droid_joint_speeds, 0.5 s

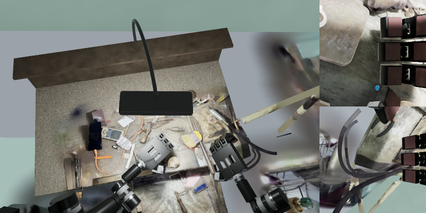R joints 94 -71 -114 -83 -18 -6 -3, 429 -291 79, 30 52 -80, 93 -36 11, 63, tips -26 91 162, -21 154 180, -26 178 157, -24 197 129. L joints 56 104 160 20 147 -39 12, 456 14 6, -12 -83 -54, -98 3 17, 5, tips -18 -101 154, -32 -101 124, -39 -121 101, -37 -138 75. Camera 42 24 1452, 43 1 -90, 1 -100 -1

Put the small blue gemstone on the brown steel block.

[0.00, 0.00, 0.00, 0.00, 0.00, 0.00, 0.00, 0.47, 0.000, 0.000, 0.000, 0.000, 0.000, 0.000, 0.000, 0.000, 0.000, 0.000, 0.000, 0.000, 0.01, 0.00, 0.00, 0.00, 0.00, -0.01, 0.00, 0.97, 0.000, 0.000, 0.000, 0.000, 0.000, 0.000, 0.000, 0.000, 0.000, 0.000, 0.000, 0.000]
